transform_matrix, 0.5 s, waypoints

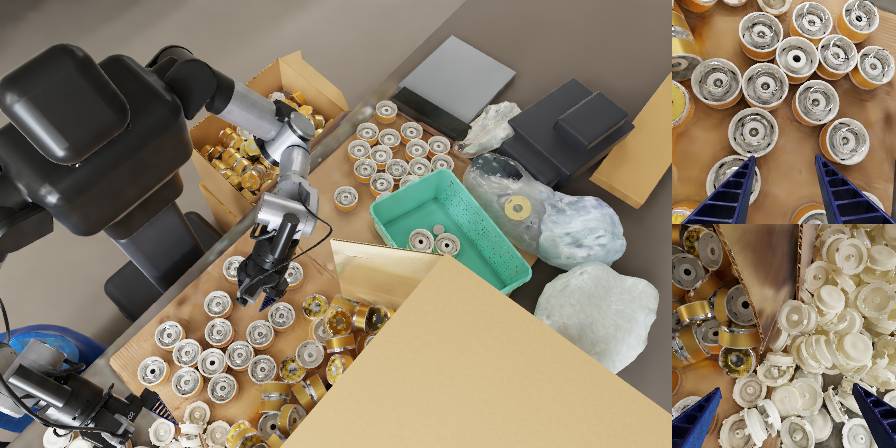R 434 -330 213, 77 19 -61, 25 -97 1, 103. L 336 8 148, 1 -59 -81, -96 -23 16, 50. Camera 732 -133 1288, -30 34 -89, 75 66 0
right matrix: 0.588 0.249 0.770 0.434 0.162 -0.968 0.190 -0.330 0.793 0.013 -0.610 0.213; gripper: 0.103
left matrix: 0.282 -0.959 0.008 0.336 -0.771 -0.232 -0.593 0.008 0.570 0.161 -0.805 0.148; gripper: 0.050

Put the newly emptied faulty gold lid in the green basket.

left matrix: -0.247 -0.958 -0.146 0.301 -0.879 0.285 -0.381 -0.128 0.407 0.034 -0.913 0.093; gripper: 0.051
